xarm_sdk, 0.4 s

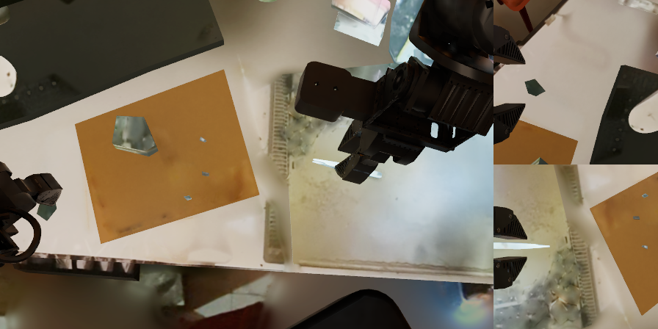R 319 -209 36, 11 14 -98, 77 -64 0, 23. L 439 198 70, 21 -1 -98, 21 -98 5, 51. Camera 174 23 750, 27 -14 -95, -46 -89 0
right.set_servo_cartesian([319.2, -209.3, 36.1, 179.9, -10.3, 50.4])
right.set_gripper_position(184)
left.set_servo_cartesian([438.7, 198.3, 70.5, 176.9, -12.0, 12.7])
left.set_gripper_position(403)

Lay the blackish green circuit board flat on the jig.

right.set_servo_cartesian([317.4, -208.1, 32.1, 179.8, -9.9, 50.8])
right.set_gripper_position(176)
left.set_servo_cartesian([447.6, 195.3, 60.7, 179.5, -4.3, 26.3])
left.set_gripper_position(320)
